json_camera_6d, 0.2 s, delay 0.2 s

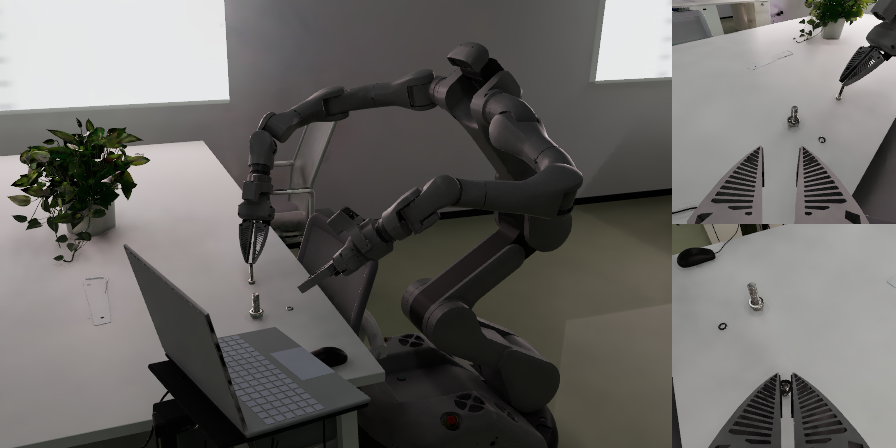R -239 96 1925, -8 97 -22, -99 -5 15, 13. L -62 138 1620, -69 50 52, 41 -32 85, 46. Camera 829, 0 -94 -34
{"right": {"position": [-0.239, 0.096, 1.925], "rotation": [-0.133, -0.228, -0.964, -0.988, -0.050, 0.148], "gripper": 0.013}, "left": {"position": [-0.062, 0.138, 1.620], "rotation": [-0.595, -0.803, -0.010, 0.411, -0.316, 0.855], "gripper": 0.046}}

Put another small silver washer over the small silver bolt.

{"right": {"position": [-0.239, 0.097, 1.922], "rotation": [-0.132, -0.228, -0.965, -0.988, -0.049, 0.147], "gripper": 0.011}, "left": {"position": [-0.063, 0.138, 1.620], "rotation": [-0.594, -0.805, -0.011, 0.412, -0.316, 0.855], "gripper": 0.047}}
